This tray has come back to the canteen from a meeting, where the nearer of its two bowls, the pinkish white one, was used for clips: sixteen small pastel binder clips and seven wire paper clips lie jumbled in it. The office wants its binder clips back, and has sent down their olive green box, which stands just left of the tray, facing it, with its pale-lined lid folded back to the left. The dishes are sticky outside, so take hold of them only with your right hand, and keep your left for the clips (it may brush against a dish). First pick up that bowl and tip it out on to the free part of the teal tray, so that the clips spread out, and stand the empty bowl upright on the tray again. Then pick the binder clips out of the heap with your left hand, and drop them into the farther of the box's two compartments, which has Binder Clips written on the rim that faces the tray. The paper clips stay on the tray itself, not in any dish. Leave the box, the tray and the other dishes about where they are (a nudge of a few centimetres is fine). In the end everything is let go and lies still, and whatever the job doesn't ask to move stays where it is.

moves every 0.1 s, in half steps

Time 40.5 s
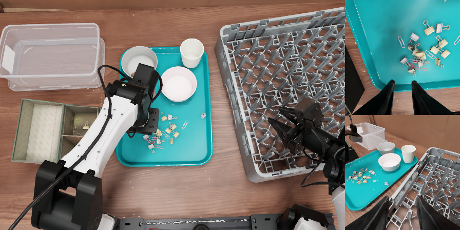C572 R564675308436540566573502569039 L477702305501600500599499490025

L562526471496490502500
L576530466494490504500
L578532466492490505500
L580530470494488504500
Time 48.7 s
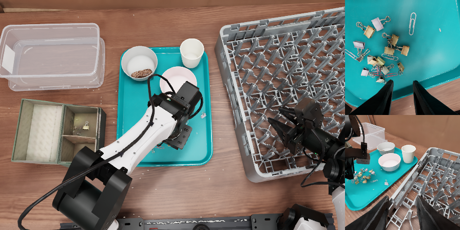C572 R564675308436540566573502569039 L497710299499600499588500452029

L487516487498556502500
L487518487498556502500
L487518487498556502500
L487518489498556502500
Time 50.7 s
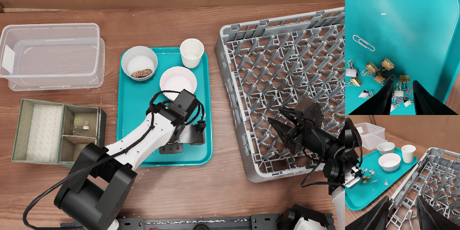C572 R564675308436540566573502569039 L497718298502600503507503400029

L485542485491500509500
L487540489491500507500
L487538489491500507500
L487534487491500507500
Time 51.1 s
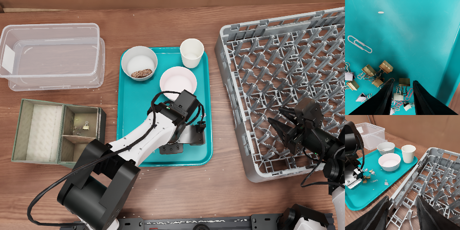C572 R564675308436540566573502569039 L497720298501600502507502400029

L487528489493498507500
L487528489493498507500
L489528489493498507500
L487528489493498507500
L489522491494498504500
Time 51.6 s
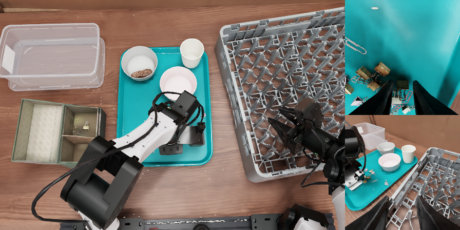C572 R564675308436540566573502569039 L497722298499600500507500400029

L491512493
L494508494
L496506496
L498504498
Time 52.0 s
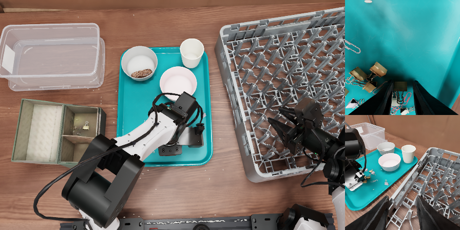C572 R564675308436540566573502569039 L496724297498600499507499400029

hold
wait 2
L500500500500500500495
L500500500500500500495
L500500500500500500493
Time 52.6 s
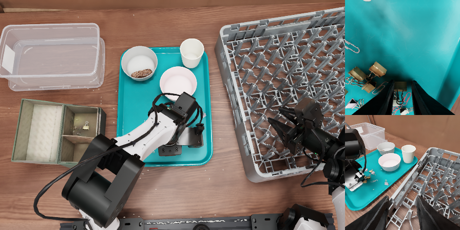C572 R564675308436540566573502569039 L496724297498600499507499400024

L500500500500500500493
L500500500500500500493
L500500500500500500493
L500500500500500500493
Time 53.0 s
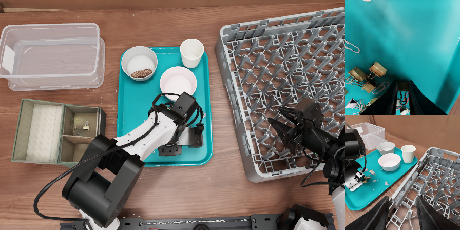C572 R564675308436540566573502569039 L496724297498600499507499400016

L500500500500500500494
L500500500500500500495
L500500500500500500495
L502482504500500500507
L505466508
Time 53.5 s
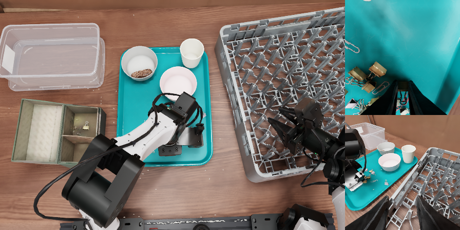C572 R564675308436540566573502569039 L495724296497600498507498400016

L507448511
L514432523508500495500
L518422527511500493500
L518414529513500491500
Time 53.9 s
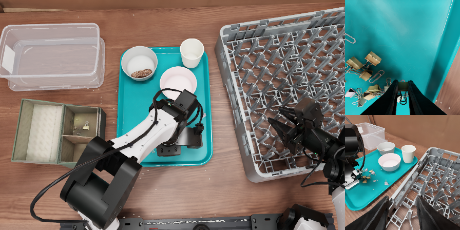C572 R564675308436540566573502569039 L494718295495600494507494400016

L518430529513500491500
L518448527513500491500
L514462521511500493500
L513466517509500493500
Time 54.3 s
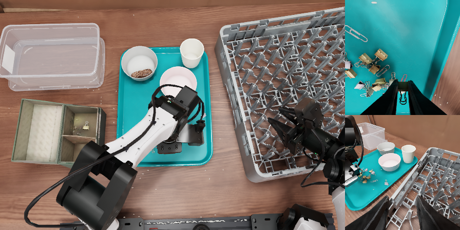C572 R564675308436540566573502569039 L495715296496600495507496400016

L513466517509500493500
L514466519509500493500
L513470517509500493500
L509480511506500496500
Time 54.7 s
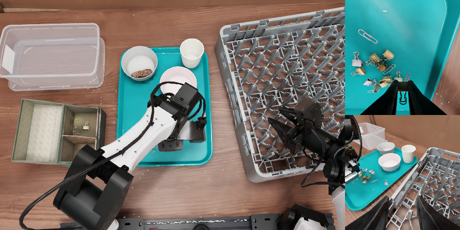C572 R564675308436540566573502569039 L497711298498600499507499400016

L502492502
hold
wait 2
L486496501500494500500
L472492504500488500500
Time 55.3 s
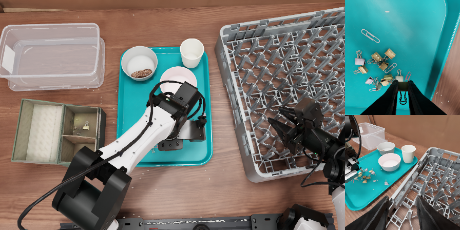C572 R564675308436540566573502569039 L496710299498600500508500400016

L446486508500476500500
L427482510500468500500
L438490503498474500500
L435494495496470500500
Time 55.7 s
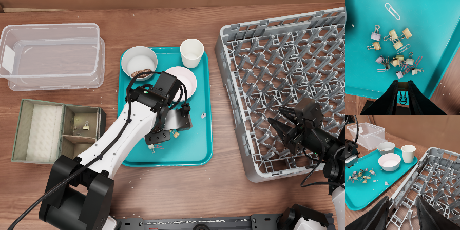C572 R564675308436540566573502569039 L486705303500600503524503403016

L429498490492466503500
L417498493492458503500
L419496494494456500500
L423496494494454500500
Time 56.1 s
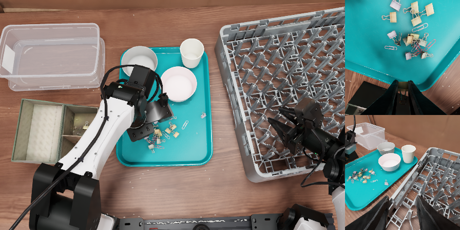C572 R564675308436540566573502569039 L473702305499600502545502411016

L425494494494454500500
L429494496494454500500
L432490501498454498500
L433486509500454498500
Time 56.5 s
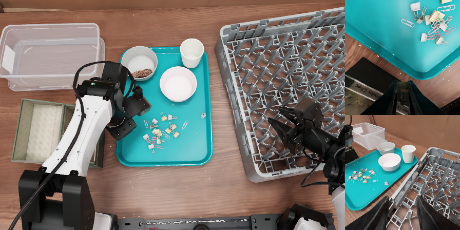C572 R564675308436540566573502569039 L460701304498600498566500425016

L431480514502454498500
L429482516502454498500
L427488516502454498500
L425494516500456498500
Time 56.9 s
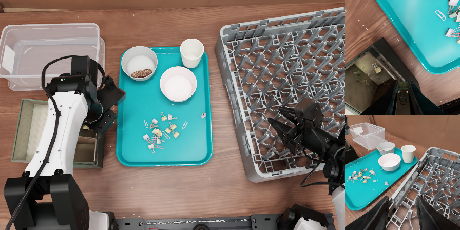C572 R564675308436540566573502569039 L446697307498600500584502445016

L431502514498460498500
L445512510496468496500
L460528505492478497500
L472536504492484497500
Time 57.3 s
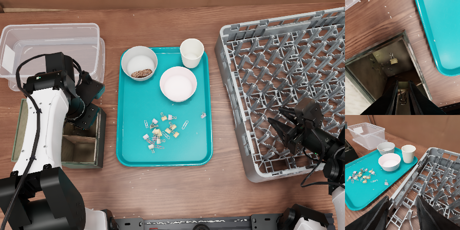C572 R564675308436540566573502569039 L436696308498600501592502460016

L480540504494488496500
L482538503494490496500
L486538501494492496500
L488538499494494496500
